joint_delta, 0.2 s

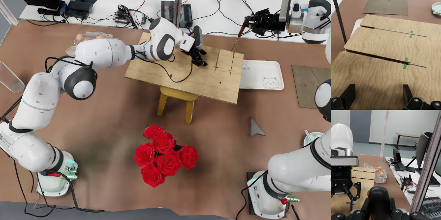R joints -5 11 1 -106 80 107 -124, 663 -333 441, 24 93 -28, 97 -21 16, 31. L joints -31 52 -26 -68 -23 150 62, 575 -171 257, 7 -74 -67, -100 -9 0, 71. Camera -206 -18 1196, 44 3 -90, 9 -100 2

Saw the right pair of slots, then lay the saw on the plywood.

R495549495542469470536469 L498514503510504496503499
